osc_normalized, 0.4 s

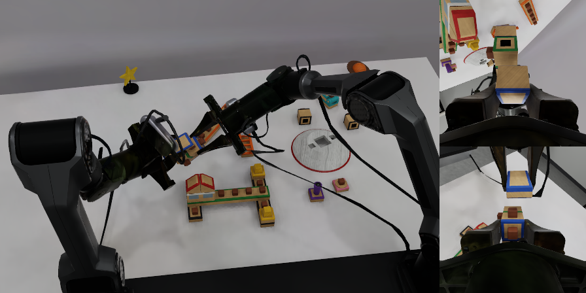R 333 106 172, -18 84 -51, 78 44 44, 31. L 294 158 206, 62 -68 -38, 77 44 46, 31. Camera -489 151 1047, 68 -7 -73, -11 -99 0

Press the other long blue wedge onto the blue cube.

[0.000, 0.000, 0.000, 0.000, 0.000, 0.000, 1.00, 0.010, -0.017, -0.027, -0.010, -0.011, -0.008, 1.00]
